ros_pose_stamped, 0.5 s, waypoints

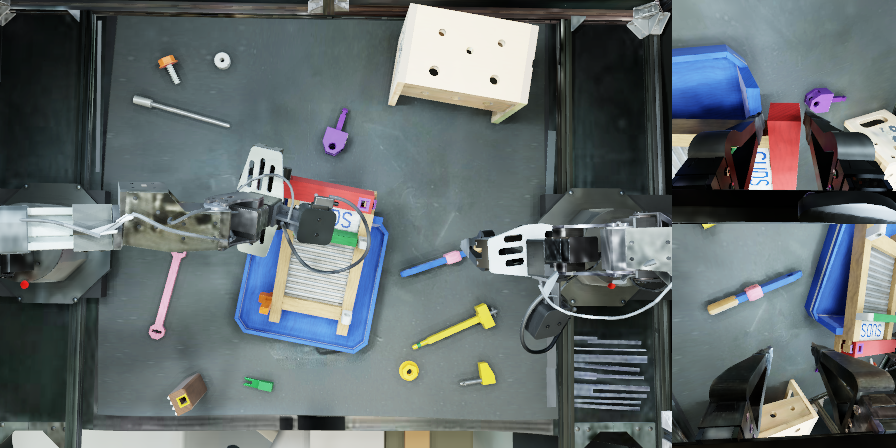R 3 -224 159, 0 39 -92, -8 92 39, 39. L 89 69 121, 30 -26 -92, 92 -17 35, 36. Camera -4 -1 859, 5 -2 -100, 1 -100 2
right_pose: {position: {x: 0.0028, y: -0.2244, z: 0.1586}, orientation: {x: -0.040, y: 0.979, z: 0.200, w: 0.010}}
right_gripper: {position: 0.0390}
left_pose: {position: {x: 0.0892, y: 0.0692, z: 0.1213}, orientation: {x: 0.765, y: 0.612, z: 0.036, w: 0.200}}
left_gripper: {position: 0.0360}

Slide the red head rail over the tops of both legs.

right_pose: {position: {x: 0.0026, y: -0.2243, z: 0.1588}, orientation: {x: -0.041, y: 0.979, z: 0.200, w: 0.010}}
right_gripper: {position: 0.0386}
left_pose: {position: {x: 0.0908, y: 0.0782, z: 0.1200}, orientation: {x: 0.766, y: 0.611, z: 0.038, w: 0.198}}
left_gripper: {position: 0.0353}
